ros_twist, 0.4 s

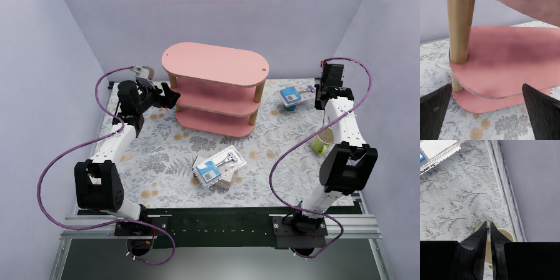R 428 -431 202, 59 -41 -70, -28 -91 31, 3. L 460 198 255, 84 -52 -17, -47 -84 26, 91. Camera -172 16 949, 51 2 -86, 0 -100 -2

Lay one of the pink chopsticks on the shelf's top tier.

right_twist: {linear: {x: -0.036, y: 0.007, z: 0.118}, angular: {x: -0.01, y: 0.12, z: 0.04}}
right_gripper: {position: 0.000}
left_twist: {linear: {x: 0.000, y: 0.000, z: 0.000}, angular: {x: 0.00, y: 0.00, z: 0.00}}
left_gripper: {position: 0.091}
